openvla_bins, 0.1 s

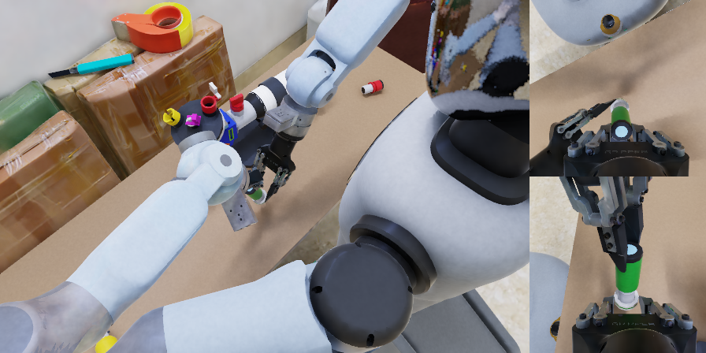R -9 40 989, -33 76 56, -73 -58 35, 37. L -31 27 917, 17 11 98, -90 43 11, 30. Camera 1415, 0 -51 -86

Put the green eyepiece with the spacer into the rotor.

128 128 127 128 128 128 0 128 128 128 128 128 128 0
